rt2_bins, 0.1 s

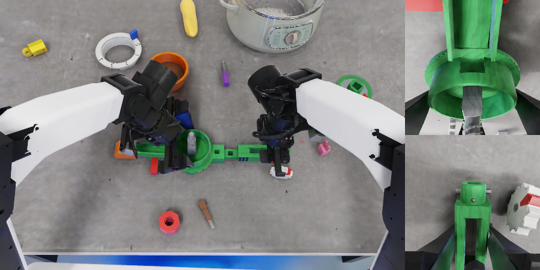R 322 -146 27, 1 -1 -100, -100 -3 -1, 30. L 319 24 48, 1 -51 -86, 100 3 -1, 84. Camera 4 -1 706, 46 0 -89, 3 -100 2

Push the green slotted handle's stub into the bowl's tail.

0 128 131 128 129 129 127 255 128 128 128 128 128 128 130
